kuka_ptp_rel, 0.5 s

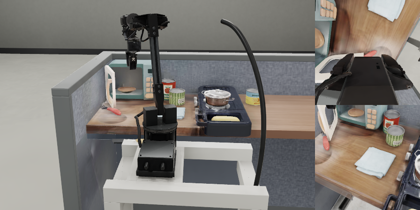R joints 22 16 -14 -2 88 91, 341 133 180, 0 -1 -100, -95 -32 0, 50. Camera -938 -78 473, 94 9 -33, 9 -100 -1

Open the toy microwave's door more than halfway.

PTP_REL {A1 -0.05, A2 0.14, A3 -0.15, A4 0.00, A5 0.04, A6 -0.04}
GRIP(50.2)
